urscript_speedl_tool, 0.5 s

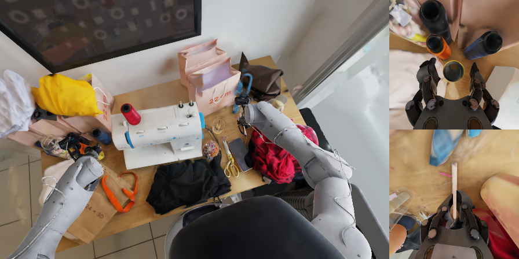R 261 988 366, -2 98 18, 99 0 13, 7. L -482 909 202, -39 76 51, 80 0 60, 74. Camera 1015, 0 95 32, 100 0 0

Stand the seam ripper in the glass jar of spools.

speedl(in_tool([-0.023, -0.087, -0.169, 0.36, -0.14, 0.15]), a=5) # right
rq_move(255) # right
speedl(in_tool([0.011, 0.016, -0.165, -0.10, 0.19, 0.11]), a=5) # left
rq_move(97) # left
